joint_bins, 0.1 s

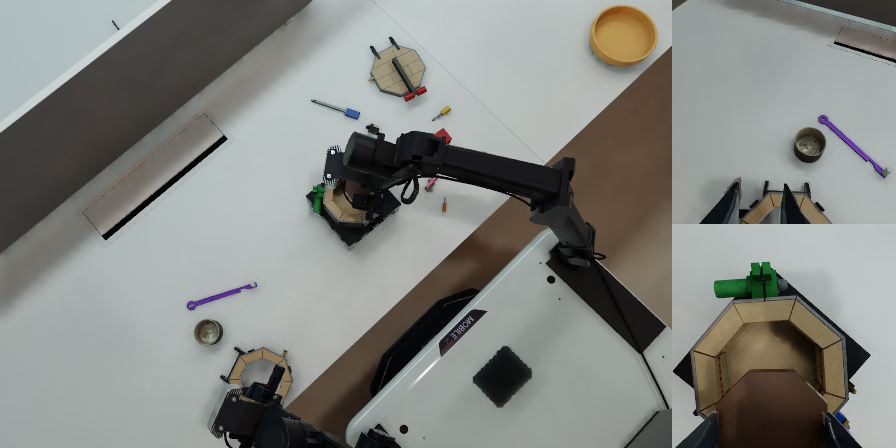R joints 35 121 127 -75 1 -3, 405 -32 178, 28 19 -94, 61 -79 2, 59. L joints 22 44 48 -32 -1 -1, 274 414 245, 79 34 -50, 39 -92 0, 24. Camera 204 200 1200, 17 -13 -98, -69 -73 -2

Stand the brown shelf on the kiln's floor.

127 128 122 134 127 126 141 128 128 128 128 128 128 71
